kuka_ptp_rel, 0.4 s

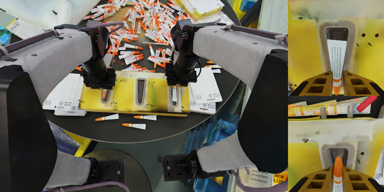R joints 6 98 63 -55 0 14, 290 -140 70, 0 0 -100, -14 -99 0, 9. L joints -9 97 64 -56 0 -2, 290 124 76, 1 1 -100, -12 -99 -1, 11. Camera 49 15 568, 37 -6 -93, -7 -100 3

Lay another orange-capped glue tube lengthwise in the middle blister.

R: PTP_REL {A1 0.03, A2 0.04, A3 0.68, A4 -0.89, A5 0.14, A6 0.62}
R: GRIP(23.5)
L: PTP_REL {A1 0.03, A2 0.68, A3 1.31, A4 -1.41, A5 0.05, A6 -0.59}
L: GRIP(23.0)
